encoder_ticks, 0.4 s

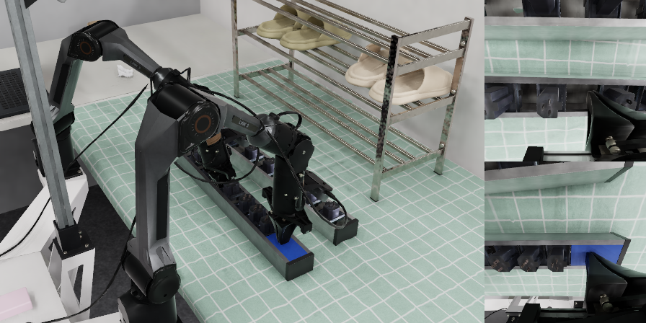R joints 6 100 -58 1 54 5, 294 -268 55, -3 -1 -100, 0 -100 1, 0. L joints -53 118 -83 12 47 -63, 289 -30 39, 22 -5 -97, 2 -100 6, 0. Camera -214 -938 777, 44 72 -54, 85 -52 0
2120,3190,1386,2056,2667,2105,0,1448,3386,1107,2186,2583,1330,0

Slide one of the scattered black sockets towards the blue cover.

2120,3216,1421,2056,2658,2099,0,1384,3458,979,2258,2629,1240,0
